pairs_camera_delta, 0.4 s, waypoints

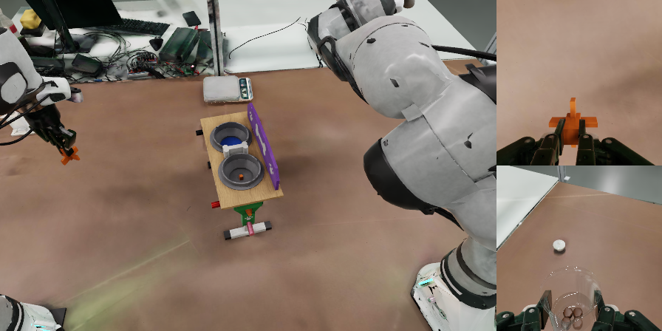R 396 -331 917, 60 24 76, 47 67 -58, 51. L -515 -44 897, 0 63 78, 94 26 -21, 18. Camera 857, 0 -62 -79

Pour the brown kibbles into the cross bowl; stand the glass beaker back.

R: position x=-10 y=-14 z=-22 rotation rx=+0.0 ry=-0.8 rz=+0.1 grip=-40 | L: position x=+50 y=+3 z=-28 rotation rx=+0.1 ry=+3.8 rz=+6.1 grip=-18
